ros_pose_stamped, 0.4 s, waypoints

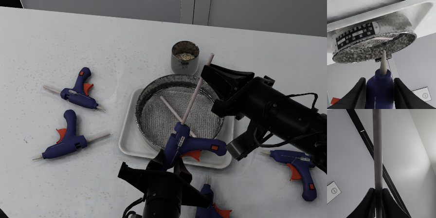R 385 -57 280, 54 84 -6, -74 51 45, 6. L 297 -5 120, 90 7 -44, 7 95 29, 29. Camera 4 -47 718, 56 10 -82, 17 -98 0
right_pose: {position: {x: 0.3848, y: -0.0569, z: 0.2805}, orientation: {x: -0.192, y: 0.704, z: 0.456, w: 0.510}}
right_gripper: {position: 0.0056}
left_pose: {position: {x: 0.2967, y: -0.0050, z: 0.1205}, orientation: {x: 0.107, y: 0.841, z: 0.107, w: 0.519}}
left_gripper: {position: 0.0295}

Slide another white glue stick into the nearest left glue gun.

right_pose: {position: {x: 0.3951, y: -0.0570, z: 0.2690}, orientation: {x: -0.168, y: 0.724, z: 0.482, w: 0.465}}
right_gripper: {position: 0.0000}
left_pose: {position: {x: 0.2968, y: -0.0048, z: 0.1205}, orientation: {x: 0.106, y: 0.841, z: 0.106, w: 0.519}}
left_gripper: {position: 0.0000}
